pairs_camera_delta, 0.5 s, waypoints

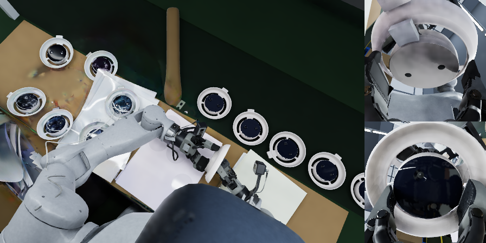R 116 139 869, -60 -79 12, 18 1 98, 87. L 102 124 873, 85 51 -16, 27 -67 -69, 96. Camera 1064, 0 -31 -95

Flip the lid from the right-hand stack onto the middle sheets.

R: position x=+0 y=+0 z=+0 grip=-37 | L: position x=+3 y=+3 z=+0 rotation rx=+0.3 ry=+0.0 rz=+0.3 grip=-3
